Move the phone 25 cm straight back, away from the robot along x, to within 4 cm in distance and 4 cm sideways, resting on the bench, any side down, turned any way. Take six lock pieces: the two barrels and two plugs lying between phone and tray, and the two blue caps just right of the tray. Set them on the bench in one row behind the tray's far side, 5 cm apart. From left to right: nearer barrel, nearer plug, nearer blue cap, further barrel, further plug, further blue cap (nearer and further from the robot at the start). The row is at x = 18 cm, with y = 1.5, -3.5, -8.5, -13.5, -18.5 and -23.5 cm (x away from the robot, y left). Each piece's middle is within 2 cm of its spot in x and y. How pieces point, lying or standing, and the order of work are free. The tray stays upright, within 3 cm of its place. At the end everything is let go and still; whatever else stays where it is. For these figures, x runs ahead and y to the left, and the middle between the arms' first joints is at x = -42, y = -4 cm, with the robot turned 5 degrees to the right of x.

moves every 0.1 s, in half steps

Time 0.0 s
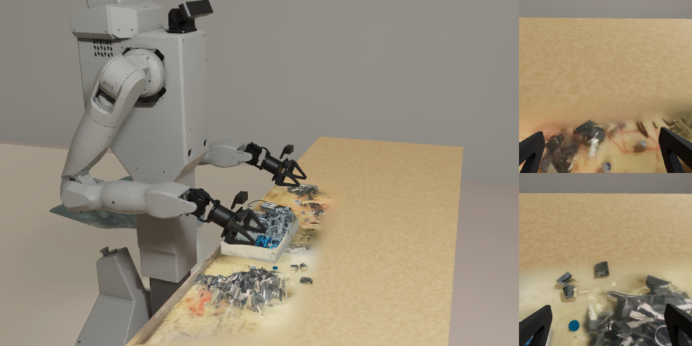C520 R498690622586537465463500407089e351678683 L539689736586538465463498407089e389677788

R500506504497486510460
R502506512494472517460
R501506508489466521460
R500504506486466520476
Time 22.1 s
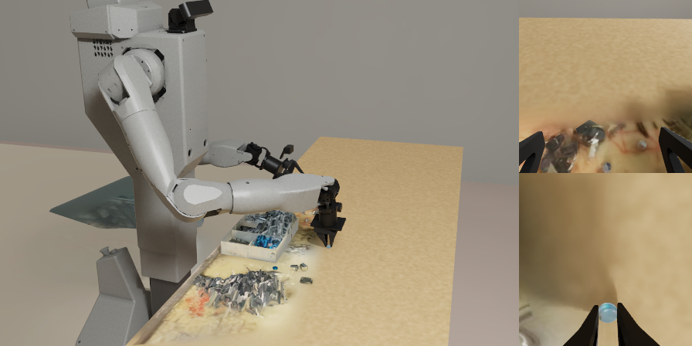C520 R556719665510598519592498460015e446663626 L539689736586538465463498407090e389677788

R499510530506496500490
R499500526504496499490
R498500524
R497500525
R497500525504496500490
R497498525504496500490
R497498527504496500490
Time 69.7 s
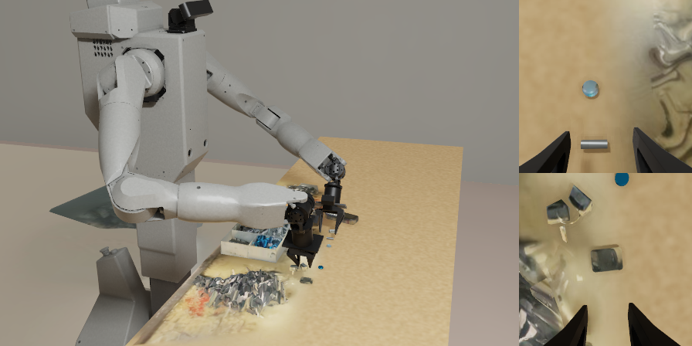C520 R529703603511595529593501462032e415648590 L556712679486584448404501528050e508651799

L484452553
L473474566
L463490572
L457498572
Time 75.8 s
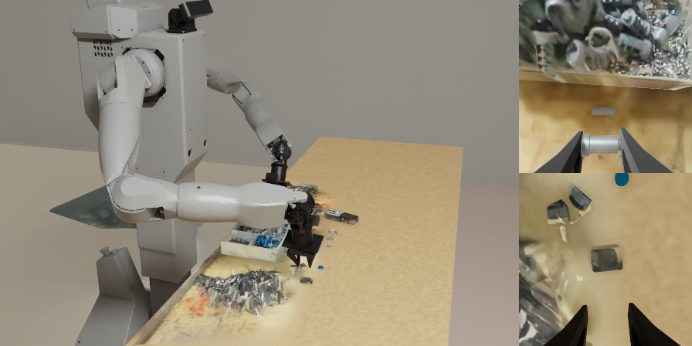C520 R529703603511595529593501462032e415648590 L512709721486585449404500527029e483637846

L559462469
L568478464
L568484455
L568488455
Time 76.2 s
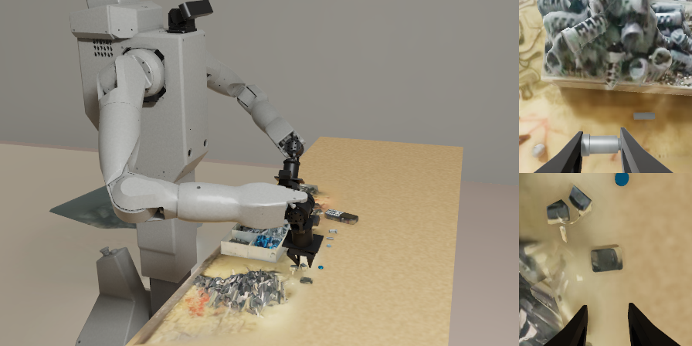C520 R529703603511595529593501462032e415648590 L524705715486585449404500527029e489639840

L568492455
L565492452
L564492448
L552494440e529534436
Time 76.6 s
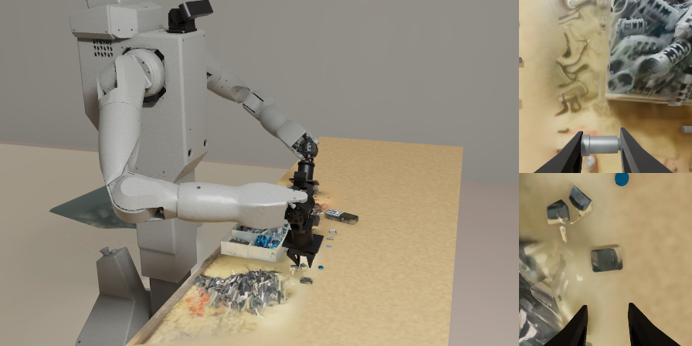C520 R529703603511595529593501462032e415648590 L537704707487585449404501527029e495643830

L548496435e528534432
L534498427
L529496425
L524498422
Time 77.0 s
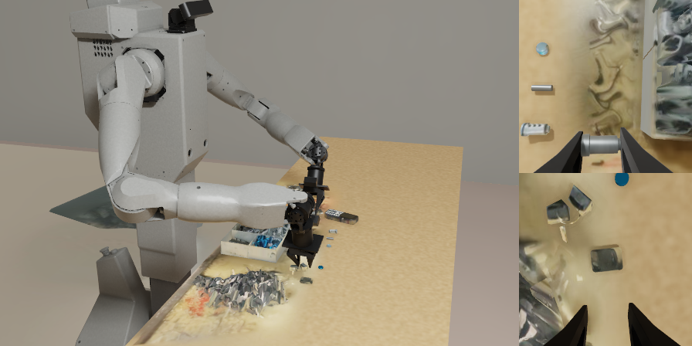C520 R529703603511595529593501462032e415648590 L544705695487585448404501526029e500649818

L517500421
L515502420
L515500420
L515500420
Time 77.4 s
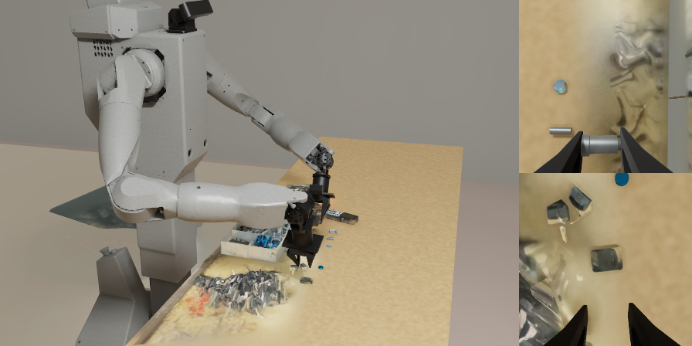C520 R529703603511595529593501462032e415648590 L547706680487585448404501526029e504652804

L515498420
L515500420
L515500422
L515504422
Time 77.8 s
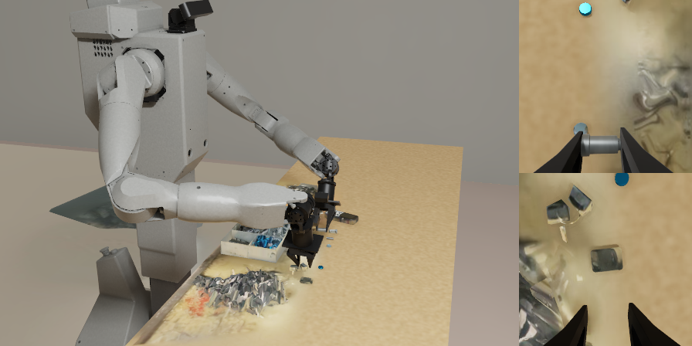C520 R529703603511595529593501462032e415648590 L550708666487585448404501526029e507654791

L512508425
L507506450
L502516467
L506526476
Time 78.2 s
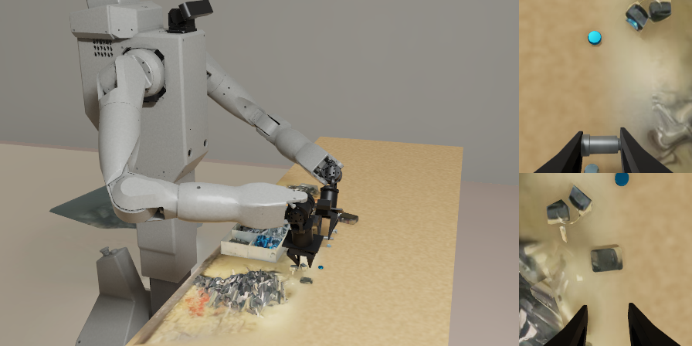C520 R529703603511595529593501462032e415648590 L550710657486584448404500527029e508656781

L507532480
L504524483
L499516485
L496514491
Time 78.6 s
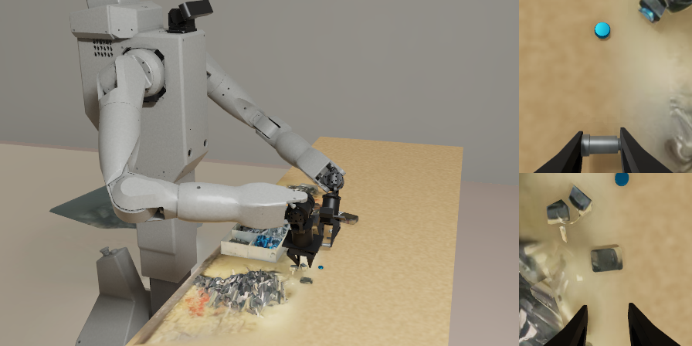C520 R529703603511595529593501462032e415648590 L552715655486585449404500527029e507656778

L499516496
L502518499
L500518500
L497516497
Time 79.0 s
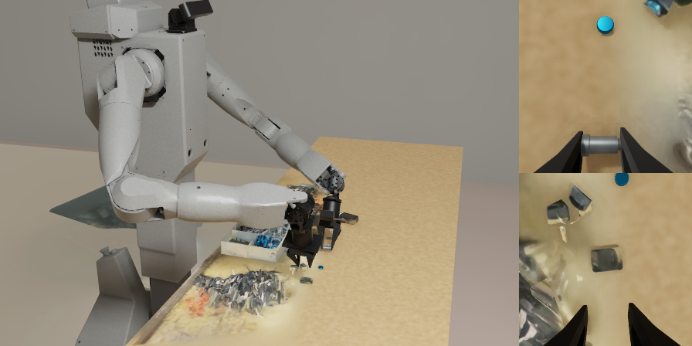C520 R529703603511595529593501462032e415648590 L552718655486585449404500526029e507657777

L497514497e488512492
L497508497e489510493
L492506497
L495500498
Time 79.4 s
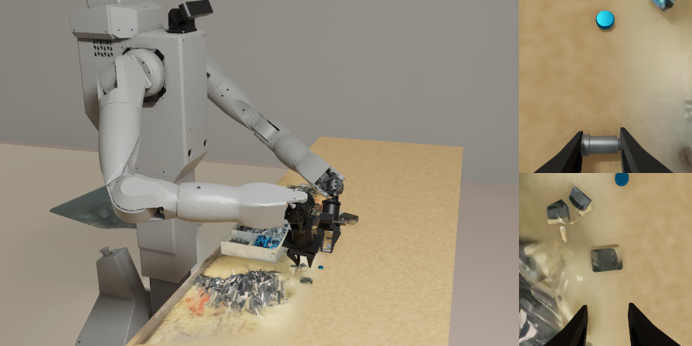C520 R529703603511595529593501462032e415648590 L552720655487585449404502526029e505658776

hold
hold
L497500499501500502525
L497500499501500502525
L499500498500500500517
